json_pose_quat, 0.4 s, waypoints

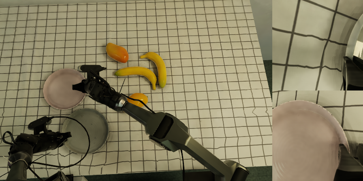R 397 213 18, 45 35 -82, 13 -93 -33, 19. L 169 300 26, 24 -26 -94, 25 -92 32, 3. Camera 23 19 972, 33 -1 -94, -3 -100 0
{"right": {"position": [0.397, 0.213, 0.018], "rotation": [0.180, -0.953, -0.020, -0.241], "gripper": 0.019}, "left": {"position": [0.169, 0.300, 0.026], "rotation": [0.148, 0.973, 0.143, 0.103], "gripper": 0.003}}

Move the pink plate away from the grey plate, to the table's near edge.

{"right": {"position": [0.397, 0.215, 0.029], "rotation": [0.177, -0.953, -0.023, -0.245], "gripper": 0.000}, "left": {"position": [0.168, 0.304, 0.029], "rotation": [0.138, 0.975, 0.143, 0.102], "gripper": 0.018}}
